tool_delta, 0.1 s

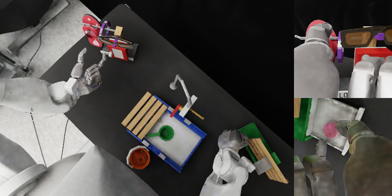R 374 959 16, 64 77 0, 0 0 -100, 29, tips -43 -80 196, -39 -115 195, -19 -80 96, 0 -82 92, 20 -87 81. L -203 802 350, 35 -44 83, 77 63 1, 69, tips -52 62 200, -51 143 200, -17 78 100, 1 80 93, 21 83 84. Camera 998, 0 98 21, 100 0 0

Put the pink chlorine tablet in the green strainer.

R500500503500500500503t500499500l500500500 L500500500500500500501t500500500i500500500r500500500
